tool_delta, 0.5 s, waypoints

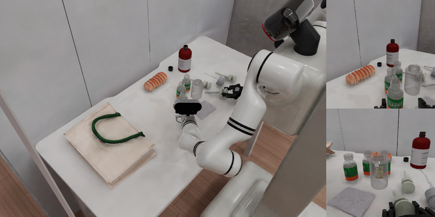R 308 929 983, -85 38 36, 38 0 92, 38. L 96 870 839, -1 36 93, 100 1 1, 61. Camera 974, 0 73 68, 100 0 0

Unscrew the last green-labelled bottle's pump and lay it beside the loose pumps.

R482503500499499500496 L500500500500500500501
